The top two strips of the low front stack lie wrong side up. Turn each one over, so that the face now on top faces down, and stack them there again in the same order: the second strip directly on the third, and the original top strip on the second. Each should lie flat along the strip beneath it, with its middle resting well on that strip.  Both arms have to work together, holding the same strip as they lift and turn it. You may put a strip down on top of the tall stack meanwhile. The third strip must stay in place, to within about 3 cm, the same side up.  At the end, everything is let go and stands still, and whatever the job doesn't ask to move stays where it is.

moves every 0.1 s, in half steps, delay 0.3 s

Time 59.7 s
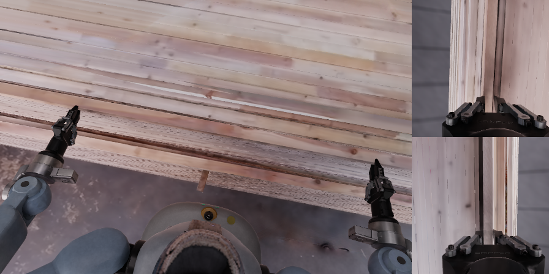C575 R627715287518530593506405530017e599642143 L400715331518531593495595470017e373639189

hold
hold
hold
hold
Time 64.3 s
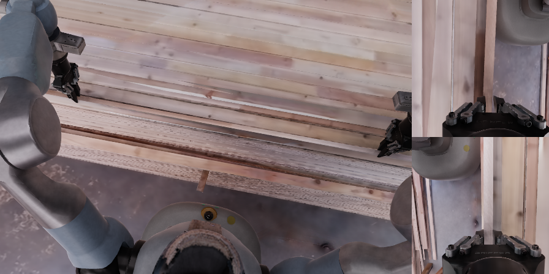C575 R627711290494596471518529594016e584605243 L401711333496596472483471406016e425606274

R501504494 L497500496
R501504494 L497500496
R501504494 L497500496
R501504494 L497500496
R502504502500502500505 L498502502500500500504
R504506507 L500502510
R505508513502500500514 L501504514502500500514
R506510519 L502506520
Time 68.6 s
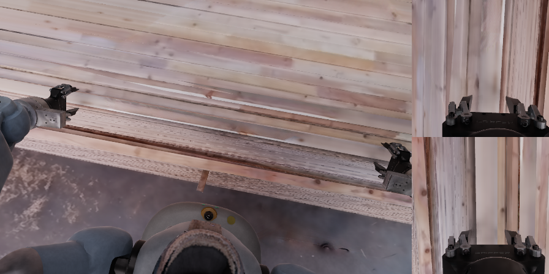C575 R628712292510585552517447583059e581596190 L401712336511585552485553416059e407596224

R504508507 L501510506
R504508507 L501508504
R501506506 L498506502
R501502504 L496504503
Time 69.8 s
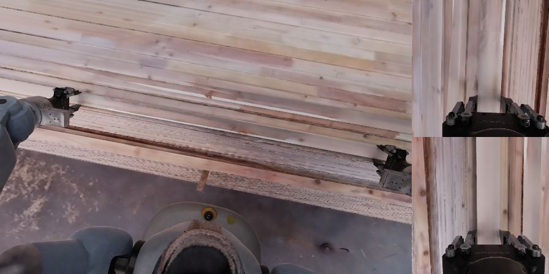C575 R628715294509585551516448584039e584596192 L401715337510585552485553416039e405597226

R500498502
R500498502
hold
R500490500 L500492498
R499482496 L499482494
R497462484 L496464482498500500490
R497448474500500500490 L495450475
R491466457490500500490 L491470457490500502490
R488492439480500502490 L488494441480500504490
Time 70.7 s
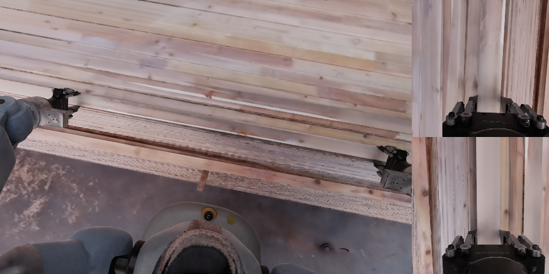C575 R627714292509586550516449585039e582596192 L401713335510586550485552416039e407596225

R489500445482500504490e484498481 L489502447480500504490
R491516453482500504490e502502489 L489516455482500504490e497502496
R489534455480500504490 L489534455480500504490e489504508
R493532465484500503490 L493534463482500504490
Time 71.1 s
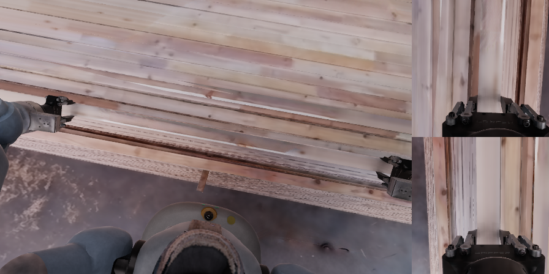C575 R626710281508591541517459589039e576594188 L399710325509591541484542411039e411594220

R495542476486500503490 L495544475486500503490
R496558480486500503490 L496558478486500503490
R496560482486500503490 L496560478486500503490
R498558488490500502490e542516526 L497560486488500502490
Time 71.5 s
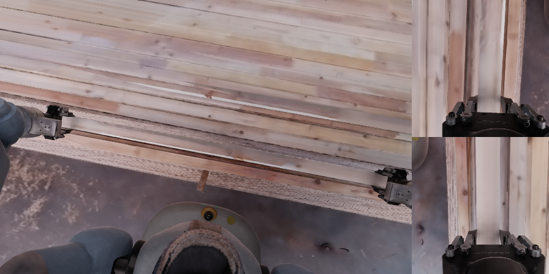C575 R624717273505596529518471594039e577594190 L397716317506595529483530406039e411594222

R499564494490500502490e550520527 L498566492490500502490
R499564494490500502490 L498566490490500502490e466520546
R500564498492500502490 L499566494492500502490e462526544
R502566502494500499490 L502568500492500502490
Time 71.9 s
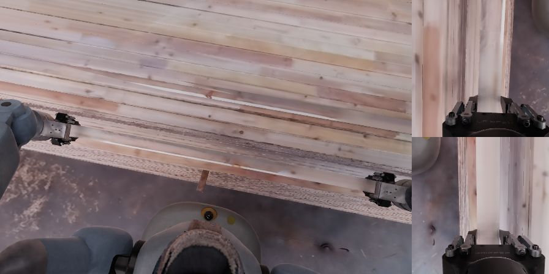C575 R623730270503598520519480596039e584596197 L397729313505598520483521404039e408596231

R502564502494500499490 L502566498492500502490
R503564504494500501490e551536531 L502566500494500501490
R504566507494498501490e557542529 L502568502494500501490
R501564506494500501490 L501566504494500501490
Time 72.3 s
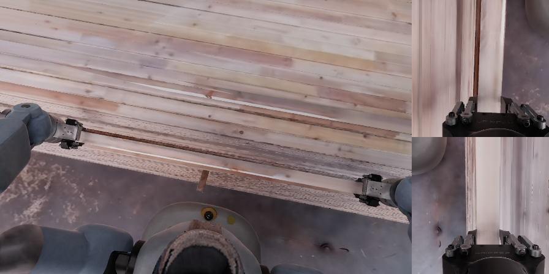C575 R623744269503599514519486597039e594601205 L396744312503599514483515403039e402601242

R499564506 L501566506496500501490e462544546
R502560508496500501490 L502562508496500501490e463546540
R501552506 L503554505
R502538508e529532514 L502540508498500498490
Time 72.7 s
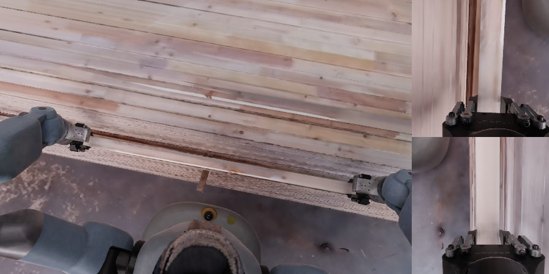C575 R623758270502599510519490598039e604609212 L396758312502599510483511402039e397607253

R500532502e525528505 L501532504
R501526504 L501526504
R501520506 L500522502
R501510506 L500512502
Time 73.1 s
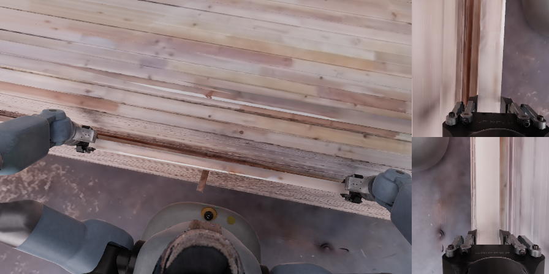C575 R623768270502600508519492598039e610616218 L397768312502600508483508402039e392615260

R501506504 L500508502
R501508504 L500510502
R500510502 L500510502
R501504504 L500506502
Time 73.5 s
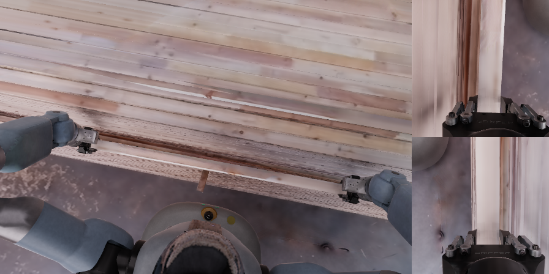C575 R623772270501600508519492598039e613619219 L397772312502600508483508402039e390618263

R501502506 L500504502
R501504506 L500508502
R501506504 L500506502
R501504504 L500504502
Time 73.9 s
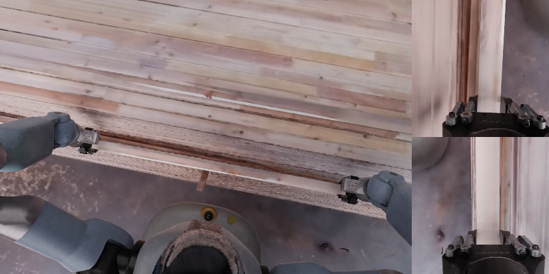C575 R623774270501600508519492598039e614620220 L397774312502600508483508402039e390619264

R501504504 L500504502
L500504502
R501498504
R501496506
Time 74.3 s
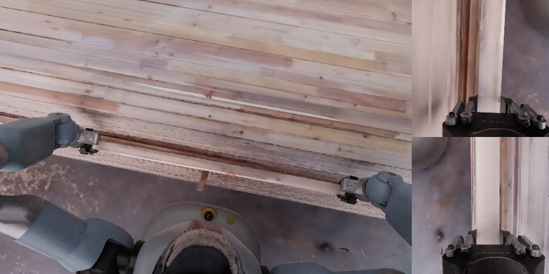C575 R623776270501600508519492598039e614621220 L397775312502600508483508402039e389620265

R501496506
R501496504
R501498504
hold
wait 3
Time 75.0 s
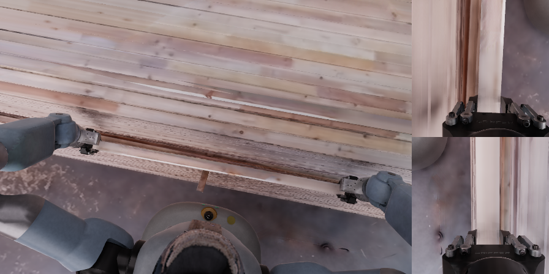C575 R623776270502600508519492598039e615622220 L397776312503600508483508402039e389620265

R500502500 L500502500
L500504500
R500504500498500500516 L500504500500500500516
R500502498498500500516 L500504498500500500516
R500502498498500500514 L500502498500500500513
R498504492498500500505
R498506490
R498506490
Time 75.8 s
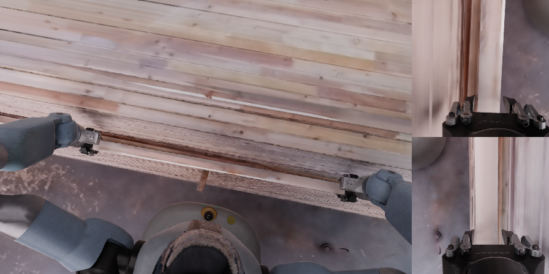C575 R624776271502600509519491598051e615622221 L397776313503600508483509402051e389621265

R496504493
R496472493504500501500 L499470496504500499500
R498440490508500498500 L499440494508500498500
R500412498512500498505 L500410502512502500506
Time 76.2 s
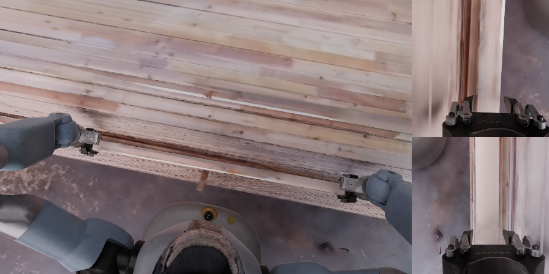C575 R624776271502600508519492598054e614621220 L397776313503600508483509402053e389620264

R496400499514500497505 L501398504514502499506
R500390498514502497506e443444407 L501390506514500497507e524442397
R498386498512502498500e441452402 L499386504514500497500e523450393
R499384504512500498500 L500382508512500498500
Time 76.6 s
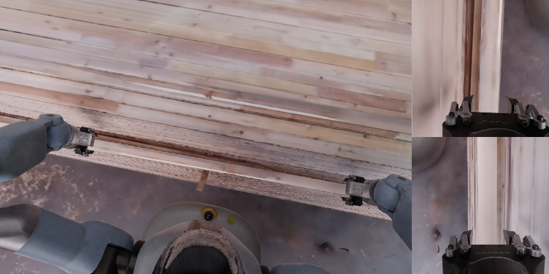C575 R623763269503599514518486597056e608613211 L397763312503599514482514403056e392612254

R499384506510500498500 L500382508510500500500
R504384507508500498500 L498382511508500500500
R506384509508500498500 L498382509506500501500
R510384518507500496500e458492441 L496384519508500500500e522490428
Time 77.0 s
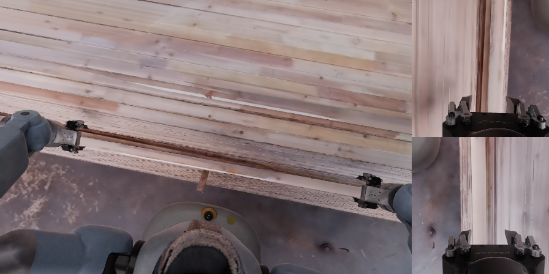C575 R623740269504598521519479596060e595602195 L397740312505598521482522404061e399601235

R509388527507500496500e472500451 L500386529508500500500e513496440
R513400555507500496500 L507400554506500501500
R521412573505500497500 L509410576506500501500
R521438575 L509436576
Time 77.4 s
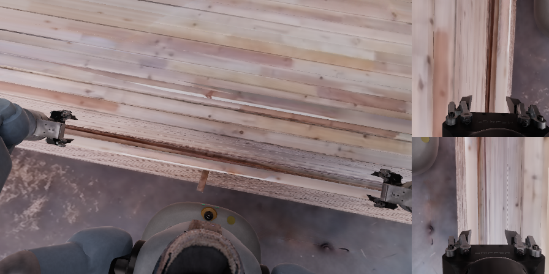C575 R623718270504597524519476595060e584598185 L397718314506597524483525405061e406597221

R520456569 L506454572
R515466566e528506537 L509464567e493504544
R511478543e524508518 L506478542e490506522
R511490547 L509488547
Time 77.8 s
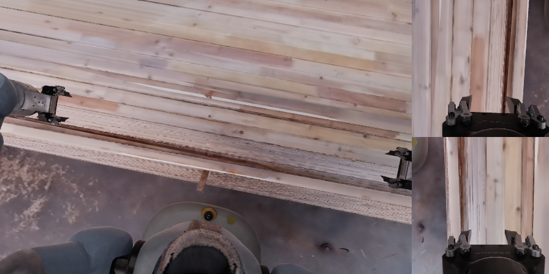C575 R625702283505596527519473594060e584597188 L399703327506596527483528405061e407596224

R512496561 L512496561
R514498569 L511496567
R511496547 L507496544
R509500537e520510527 L506498538
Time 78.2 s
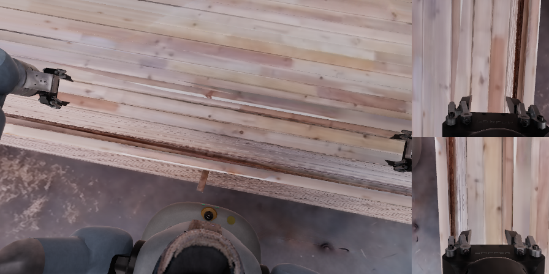C575 R628699294505596527519473594060e588598195 L401699337506596527483528405061e407596232

R507502537e522512528 L507502537
R507504537 L507502535e492512532
R508500531 L506502529e491510526
R505500524 L505500525
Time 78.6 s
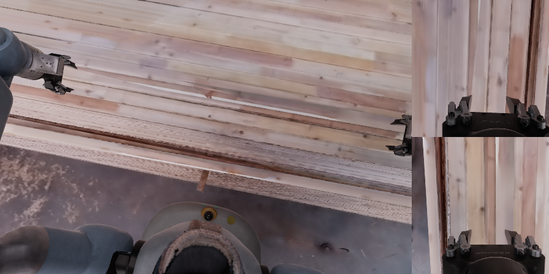C575 R630699303505596527519473594060e591599204 L403699346506596527483528405061e407597241

R504500520 L504500520
R503500516 L503498516
R503500514 L502498512
R503500514 L502498512
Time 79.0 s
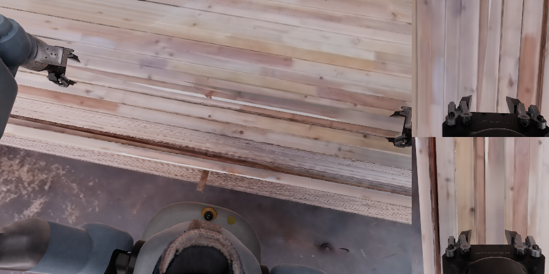C575 R631700308505596527518473594060e593600209 L404700352506596527483528405061e407599246

R502500512 L504500511
R502500512 L504500511
R502500512 L504500509
R502500508 L501498506
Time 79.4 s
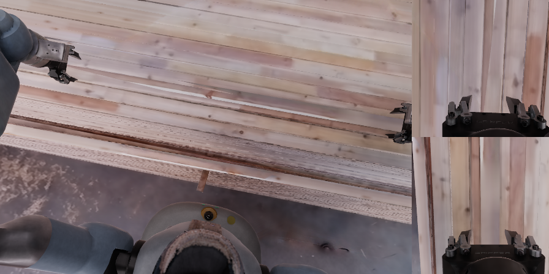C575 R631700311505596527519473594060e594601211 L404700354506596527483528405061e407599248

L501498504
hold
hold
hold
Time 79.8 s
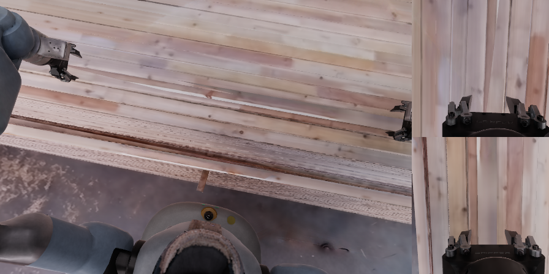C575 R632700312505596527519473594060e594601213 L404700356506596527483528405061e407600250

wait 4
R498510502 L502510502
R501520506 L503520505
R501526504 L501526506
R500524502 L501524504
R498520502 L500518502
R498516502 L500514502
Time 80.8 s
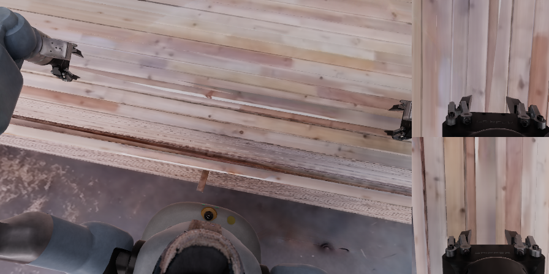C575 R632702314505596527519472594060e594602214 L405702357506596528483528406061e407600251

R500514502 L500512502
R500512502 L500512502
R500510502 L500512502
R500510502 L500512502
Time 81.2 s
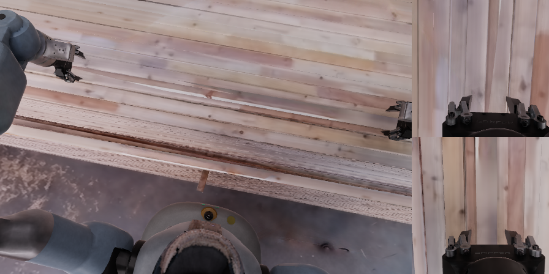C575 R632706314505596527519472594060e595603215 L405705358506596527483528406061e407601253

R500510500 L500510502
R500508500 L500506500
R500506500 L500504500
hold
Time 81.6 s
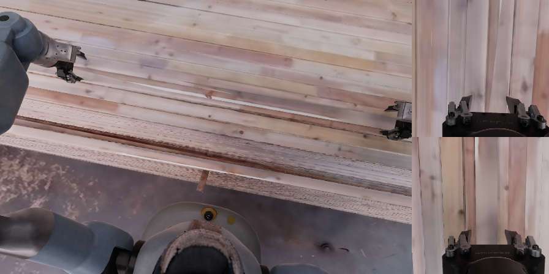C575 R632708315505596527519472594060e596603216 L405707358506596527483528406061e407602254

R500502498498500500460 L500502500498500500460
R500502498498500500460 L500502500498500500460
R500500500500500500460 L500500500500500500460
R500500500500500500461 L500500498500500500461
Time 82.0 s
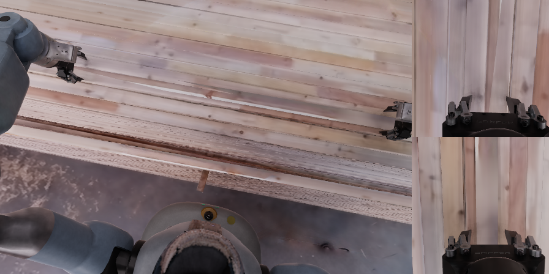C575 R632708315505596527519473594055e596603217 L405708358506596527483528405055e407602254

R500500500500500500461 L500500500500500500461
R500498500500500500461 L500500500500500500461
hold
hold
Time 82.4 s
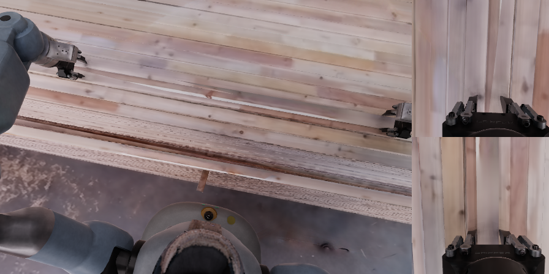C575 R632709315505596526519473595040e596603217 L405708358506596527483528405040e407602254

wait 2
R500490498 L499492496
R499482494 L499482494
R497464484500500500490 L496464482498500500490
R495448476498500498490 L495450475498500502490
R492462459 L492464459
R489484443504500499490e499496423 L491486443
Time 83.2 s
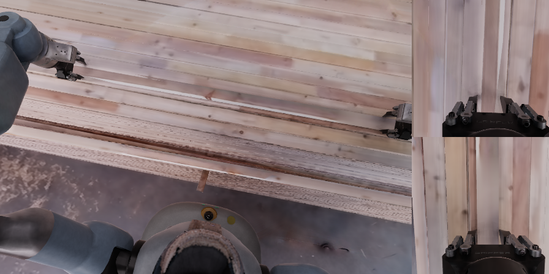C575 R632707313504597525519475595040e596603215 L405707356506597525483526405040e407601253

R486498429e505502411 L488500431e471496426
R489498457 L492498459504500499490e475502448
R490500459 L494502458
R489506445 L491508445
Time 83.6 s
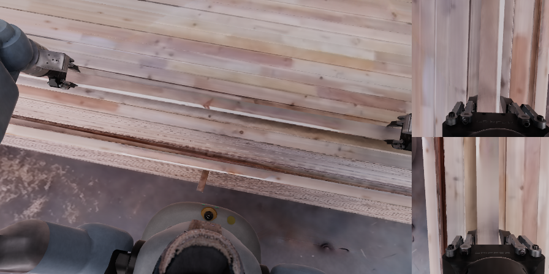C575 R630703302505597524519475595040e594601205 L403702346505597524482525405040e406599243

R486510431 L489510433
R492504459 L494504460
R493510463e500510457 L494510462500500500490
R490520451500500498490e500512449 L492520451498500500490
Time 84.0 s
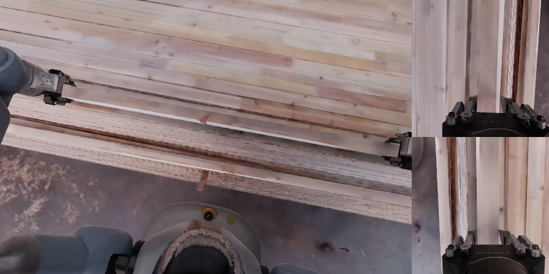C575 R627704291504597525519475595040e593601194 L400704335505597525482526405040e402599232

R485530438 L487528437e482510453
R491516465 L493514465e483510467
R493526475498500500490 L497526474498500500490
R494542473496500501490 L496544470496500501490
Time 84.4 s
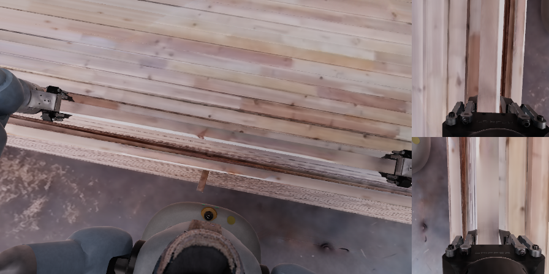C575 R626709281505597524519476595040e592603185 L399708324505597524482524405040e401599225

R493552465 L494554462
R493556477496500501490e524518495 L497558474496498499490
R495562485496500501490e534520507 L498564482496498499490
R496568489495500503490 L499570484494500501490e471518528
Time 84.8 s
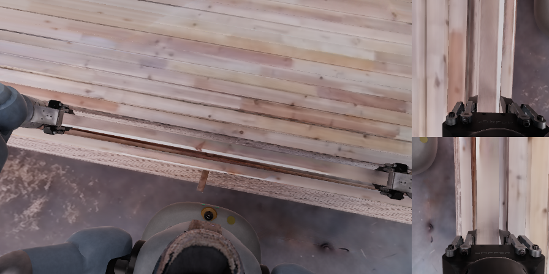C575 R624716274504598521519478596040e593604181 L397716317504598522482522404040e398601221

R496544491 L500544490e479514518
R499544496496500501490 L501544496496500499490
R500558500496500501490 L502558498496500499490
R497572495494500501490 L500572490494498501490
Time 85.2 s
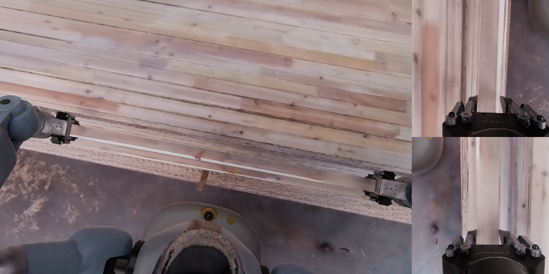C575 R623729270503598518519482597040e598607183 L396729313504598518482518403040e394603225

R497544496 L501544494
R498544498494500501490e532526518 L502546498494500501490
R499560504494500501490e544538528 L503560504494500499490
R499572504494498501490 L502572502494500499490e468540553
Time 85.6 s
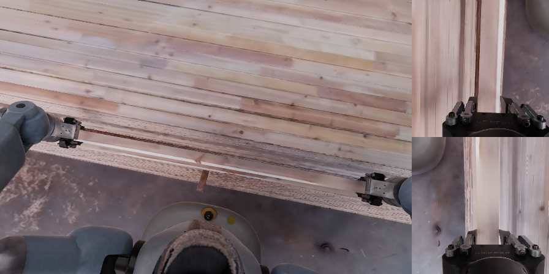C575 R623740269503599515519485597040e604611189 L396740312503599515483515403039e390606233

R499542506 L503544505
R502542508496500501490 L504544507498500500490
R500552512 L502552512498500500490
R499558504496500503490 L501556506496500501490
